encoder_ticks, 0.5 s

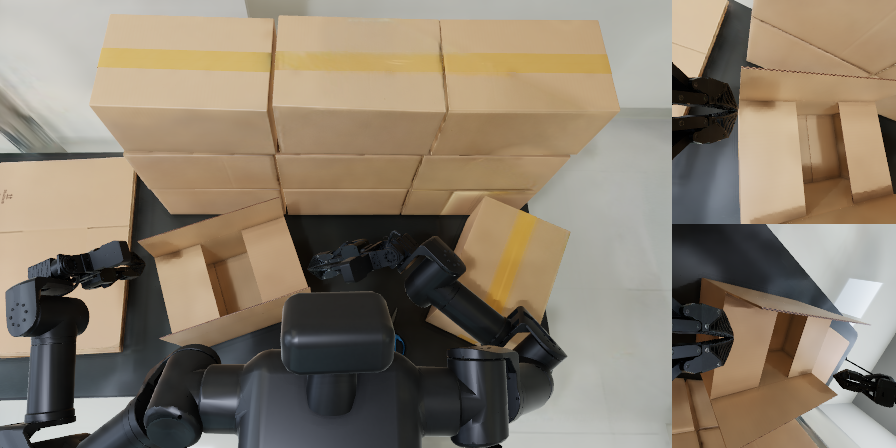R joints -14 -39 41 -125 13 14 59, 311 44 280, 1 78 -63, 86 32 40, 0. L joints 38 48 43 -115 -7 10 -78, 315 468 280, 32 -32 -89, -92 -33 -21, 0. Camera -10 5 1444, 35 -2 -94, 0 -100 2
1888,1600,2517,627,2192,2206,2718,0,2477,2591,2539,740,1963,2162,1155,0

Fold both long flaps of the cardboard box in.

1901,1587,2506,609,2183,2215,2716,0,2472,2599,2544,750,1969,2160,1149,0
